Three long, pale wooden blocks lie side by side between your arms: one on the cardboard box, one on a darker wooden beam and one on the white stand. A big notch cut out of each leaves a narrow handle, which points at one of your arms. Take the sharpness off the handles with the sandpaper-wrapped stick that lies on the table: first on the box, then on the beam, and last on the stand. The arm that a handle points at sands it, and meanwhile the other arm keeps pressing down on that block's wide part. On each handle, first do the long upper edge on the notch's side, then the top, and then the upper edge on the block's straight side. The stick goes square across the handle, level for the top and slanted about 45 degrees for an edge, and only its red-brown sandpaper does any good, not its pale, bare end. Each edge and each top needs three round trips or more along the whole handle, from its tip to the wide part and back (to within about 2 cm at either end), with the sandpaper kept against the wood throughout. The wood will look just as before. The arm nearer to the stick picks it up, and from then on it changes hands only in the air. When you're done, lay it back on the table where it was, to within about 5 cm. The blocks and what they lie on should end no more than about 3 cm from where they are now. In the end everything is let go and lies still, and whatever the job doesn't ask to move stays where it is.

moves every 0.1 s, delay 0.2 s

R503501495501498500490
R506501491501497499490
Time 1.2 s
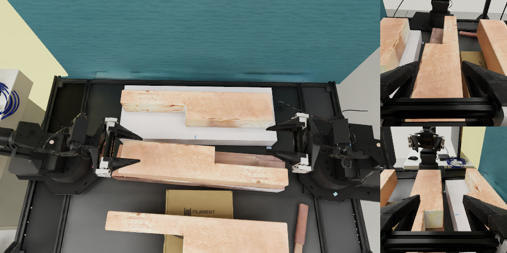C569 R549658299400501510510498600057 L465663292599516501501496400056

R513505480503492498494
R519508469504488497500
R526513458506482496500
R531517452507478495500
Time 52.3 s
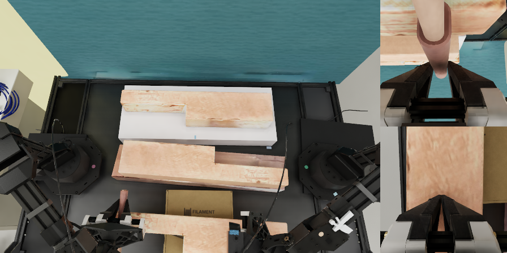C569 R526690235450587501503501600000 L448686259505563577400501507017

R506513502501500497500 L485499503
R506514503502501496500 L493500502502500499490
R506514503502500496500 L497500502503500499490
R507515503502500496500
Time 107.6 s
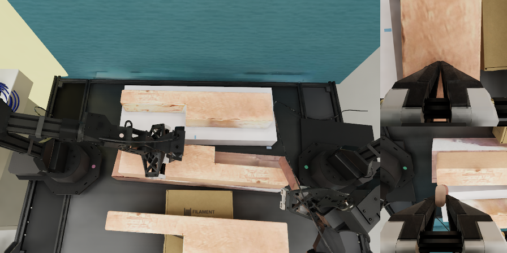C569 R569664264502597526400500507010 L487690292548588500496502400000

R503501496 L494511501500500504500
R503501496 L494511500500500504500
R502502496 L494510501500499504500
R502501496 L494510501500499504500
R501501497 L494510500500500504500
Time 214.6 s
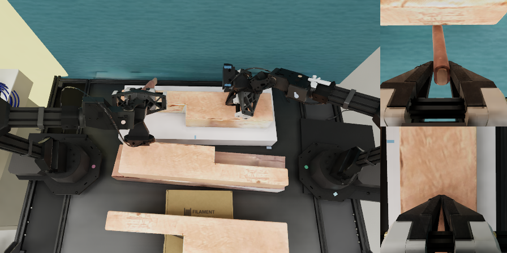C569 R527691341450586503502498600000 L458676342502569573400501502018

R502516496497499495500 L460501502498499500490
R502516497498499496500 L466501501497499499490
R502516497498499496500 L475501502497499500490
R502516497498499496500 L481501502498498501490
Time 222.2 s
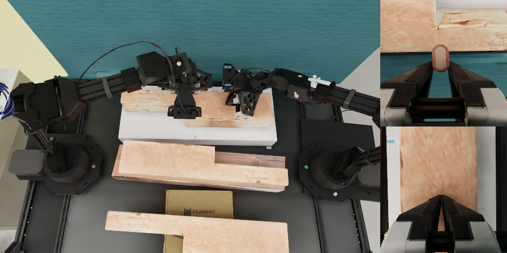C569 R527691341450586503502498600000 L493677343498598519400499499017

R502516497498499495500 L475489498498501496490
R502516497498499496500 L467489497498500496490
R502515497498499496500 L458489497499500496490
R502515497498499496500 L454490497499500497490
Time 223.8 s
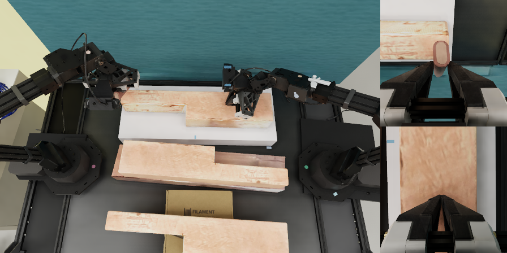C569 R527691341450587503502498600000 L441676342501600506400502499018

R502516496498499496500 L500500497
R502516497498499495500 L500499498
R502515497498499496500 L500499498
R502516496497499496500 L500499498
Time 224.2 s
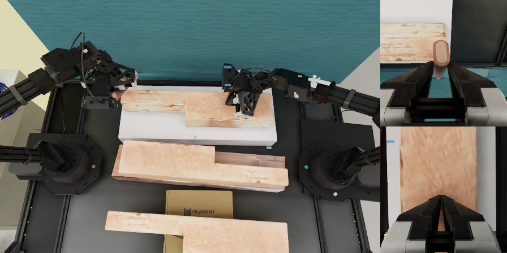C569 R527691341450587503502498600000 L440676341502600504400502499018

R502516497498499496500 L501500498
R502517496498499495500
R502516496498499496500
R502516496497499496500
R502516496497499496500
R502516496498499495500
R502516497498499495500
R502516497498499496500
R502515497498499496500
R502516496498499496500
R502516497498499495500
R502511497498499495500 L500494502
R502504496498499496500 L501489503
R502495495498498496540 L502478506501499499490
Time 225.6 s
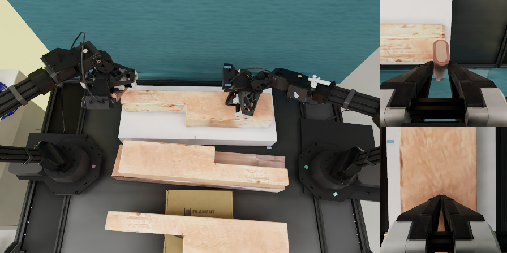C569 R527691341450587503501498600000 L440676341502600503400502499018

R501484494499496496540 L503470510502498497490
R500475486502488497537 L509465508503493491490
R499469479506482499517 L515463506503487486490
R499472467509471500505 L524464499502480478490
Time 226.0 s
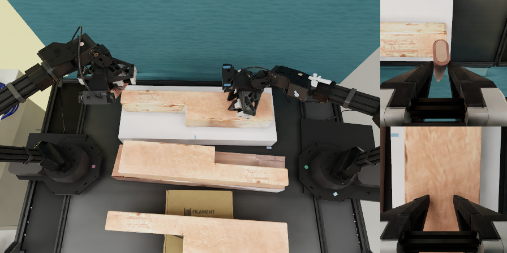C569 R529688339455589499496499600043 L442669341505600502400505496018

R499476460511464500500 L530466493500475474490
R500479453512457500500 L537466487495470469490
R501479448512453501500 L542466484490467467490
R502477444513448502500 L548468480481465466490
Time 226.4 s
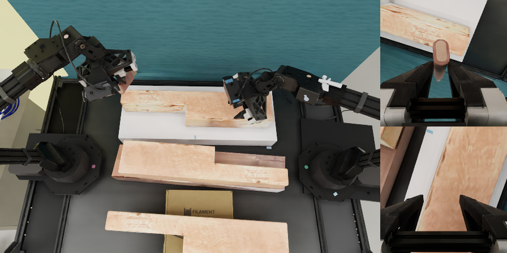C569 R530680326457590492456487589048 L451658338531595504411530466018

R503476441513445503500 L551471476474464467490
R503476441513444504500 L554477475464464470490
R503477442512444504500 L555480473457464473490
R502482453508456503500 L546488478460472481490
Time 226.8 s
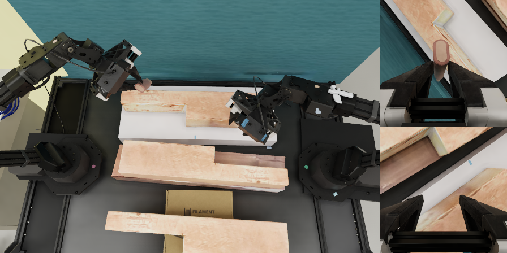C569 R533673307464591480411473538048 L469649331563578500453538421018

R501486464505467503500 L537494483466479487490
R501490472504474502500 L531498487470482491490
R501490474504475503500 L529499488471483492490
R501489470505471503500 L538504483459478494490
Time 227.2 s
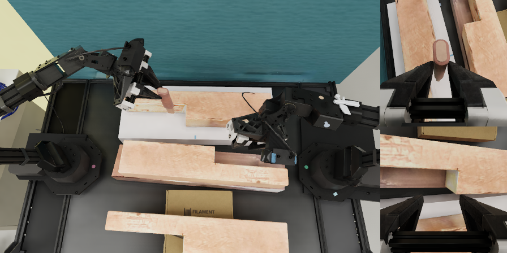C569 R534668294472592473406468490048 L482646324578562489486500401018

R501487467505467504500 L546510479447474496490
R501490471504473502500 L549516476443473499490
R500495478503481501500 L547518477445474501490
R498499488501490500500 L542521480450476504490
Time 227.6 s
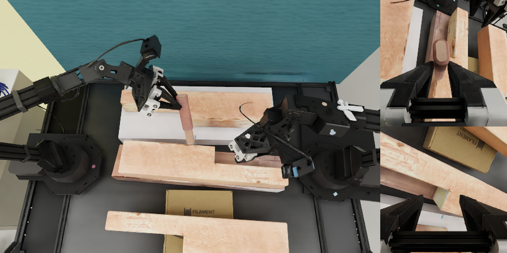C569 R536664284477592469418465456048 L497650317585549480513443419018

R497501495500496499500 L539521483455477506490
R497502497 L532519487463481506490
R497502497 L526517488470484505490
R497503498 L518510493481489503490
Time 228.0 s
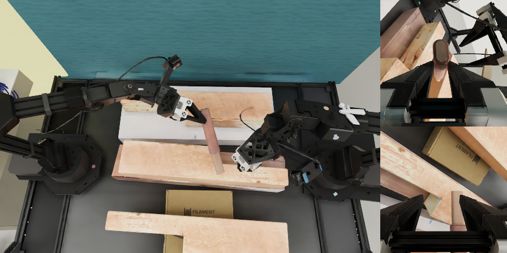C569 R536663282478592469422464449048 L511659310588542476535411472018

R497503498 L512506496488492502490
R497502497 L506500500495496500490
R499501498 L503497501
R499501498 L501495501
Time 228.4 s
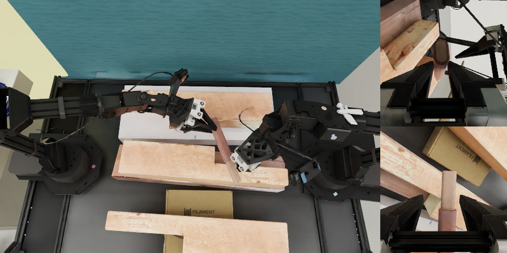C569 R535663282479593468422465449048 L515664308588541477541409496018

L501495502503499499490
L501495502503499499490
L501495502503500499490
L501494501
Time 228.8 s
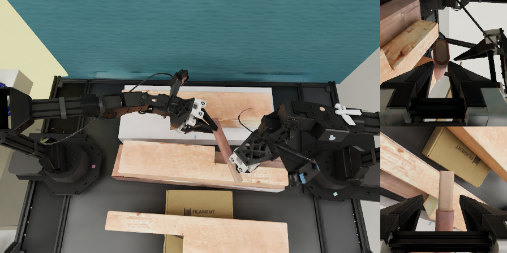C569 R535663281479593468422465449048 L515664308588541478541409496018

L501493501
L501495500
L500497500
L500497500
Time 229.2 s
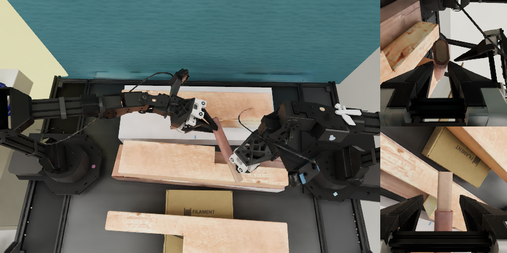C569 R535663281480593468422465449048 L516663308588541478541409495018

L500497500
L500497500
hold
hold
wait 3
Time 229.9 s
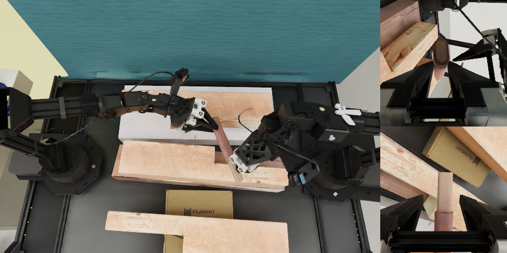C569 R535663281480593468422465449048 L516663308589541478541409494018

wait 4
R499502500
R498503499500501499500
R494508499499502499500
R491512499498502499500
R490516499
R490520500498502498500
R493520500
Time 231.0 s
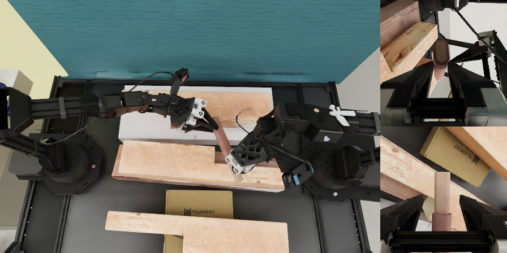C569 R532666281479592467420465451048 L516663308589541478541409494018

R495517501
R499512501
R501509501
R502506501
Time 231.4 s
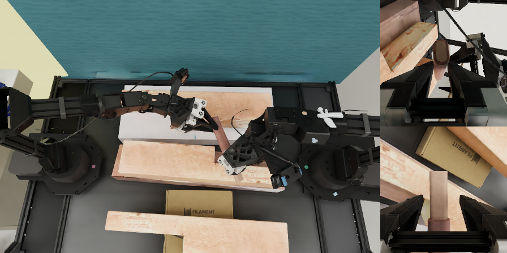C569 R529671280480592467419465453048 L516663308589541478541409494018

R502505501
R503505501
R502504501
R502503501
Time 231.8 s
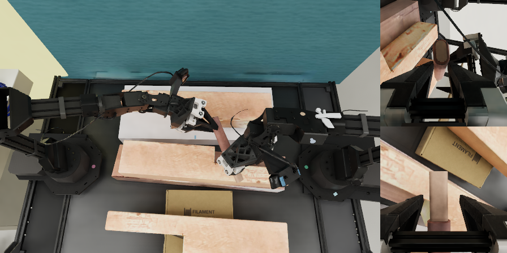C569 R529672280480592467419465452048 L516663308589541478541409494018

R501502501
R501501501
hold
hold
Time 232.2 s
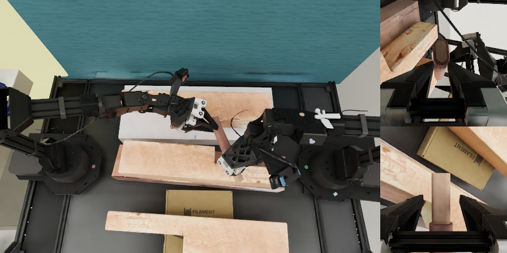C569 R530673280481592466419466452048 L516663308589541478541409494018

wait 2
R500499501500500501460
R500500501501500500460
R500500500500500500467
R500499500500500501479
R500499500501500501479
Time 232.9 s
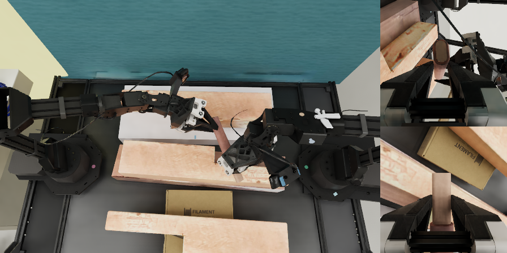C569 R530673280481592466419466452022 L516663308589541478541409494018

R500499500500500500479
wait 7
L500500500500500500525
L500500500500500500525
L500501500500500500520
L501501500
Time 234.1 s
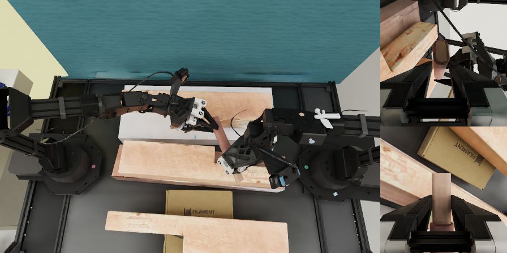C569 R530673281481592467419466452022 L516663308589541478541409494038

L503502502
L505503503
R500499499 L514507508
R502499498500501501490 L520510511
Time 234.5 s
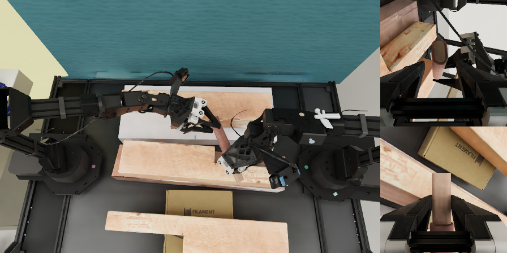C569 R530673281481592467419466452022 L516662309589540478540409495041

R510499490499506500490 L514506510506504501500
R518499483498511500490 L505500510512507500500
R530502470496515499490 L484490502521512501500
R538504463495518498490 L466484495527516501500
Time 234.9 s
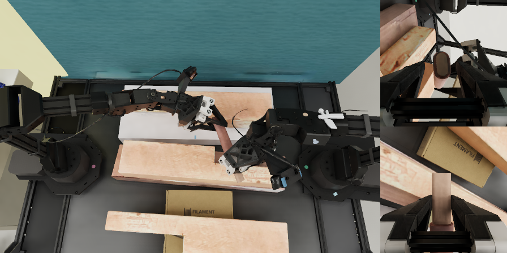C569 R532671279477592467416465459022 L521662310588541477539409488041

R546507456493520498490 L447477488534519502500
R551511452491520498490 L436479483539521504500
R555518448489519496490 L430488481544521507500
R557523446487517494490 L428496479545521509500
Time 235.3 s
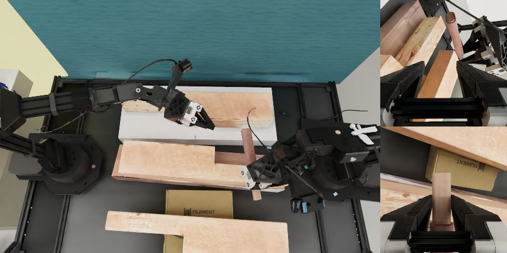C569 R546671265469589466408463485022 L506654306582552475534422447041

R559531446487514491490 L430507478545522511500
R559536446487511488490 L434515480543521511500
R556541449491509485490 L443520484538519510500
R553544452494508483490 L450522487534517510500
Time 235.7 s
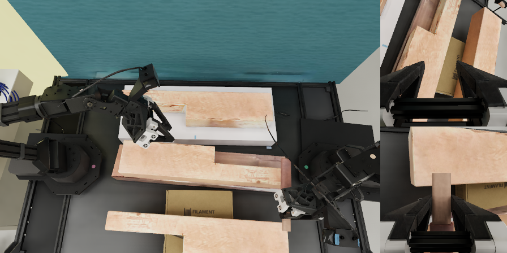C569 R567678245469585457405472512022 L482651298571570488519465408041

R548545458497506484490 L465520492525513508500
R543546463500505484490 L477518495517509506500
R533548473501504486490 L489515500509504504500
R526548480502503489490 L497512501504501503500
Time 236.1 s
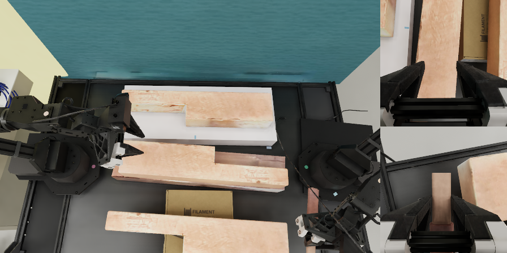C569 R584691229482586453403492523022 L467655293565576500503498400041

R514544489501503493490 L501510501502500503500
R508542496501501495490 L501510500501500503500
R504542501501501497490 L502510500501500503500
R503543503 L502510501501500503500
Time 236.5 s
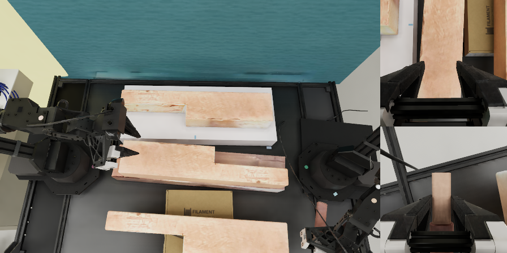C569 R590704223488587453403501526022 L466655293564576502502501400041

R502542503 L502507501
R503541505 L501505500
R503537505503500500490 L501503500
R503534505504500501490
